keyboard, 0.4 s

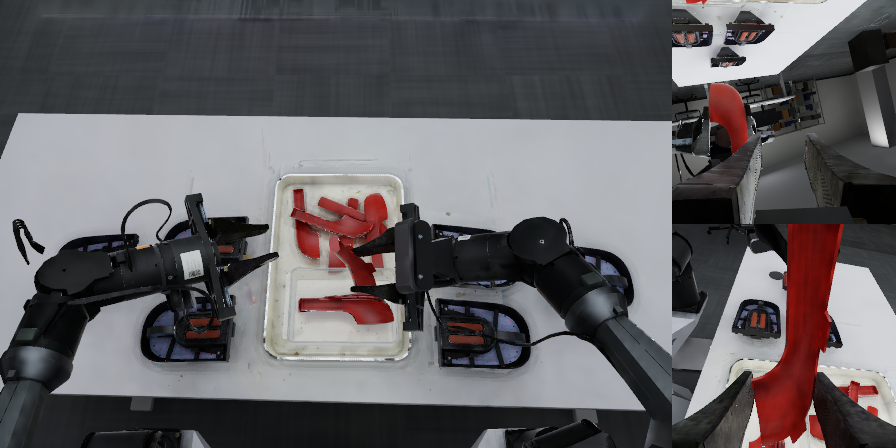R 26 605 222, -88 47 9, 1 -17 98, 44. L -104 568 244, 85 36 38, -32 -22 92, 32. Camera 856, -1 90 43, 100 2 0

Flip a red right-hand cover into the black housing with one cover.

R> x13 L> d22 r12 s14 k2 e4 l4
